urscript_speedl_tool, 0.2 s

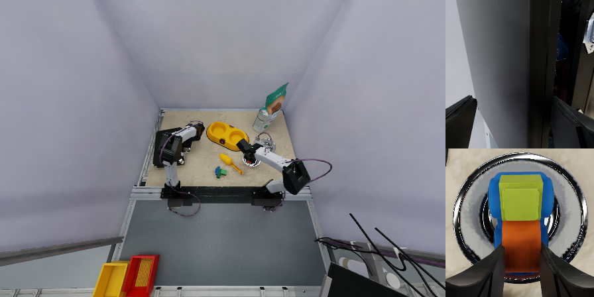R 206 887 406, 34 83 45, 84 -4 -55, 29. L -326 874 515, -80 55 22, 57 82 5, 67. Camera 959, 0 88 48, 100 0 0

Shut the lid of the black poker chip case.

speedl(in_tool([-0.013, 0.004, 0.012, -0.01, -0.27, -0.01]), a=5) # right
rq_move(255) # right
speedl(in_tool([0.018, 0.046, -0.067, 0.03, -0.02, 0.02]), a=5) # left
rq_move(57) # left
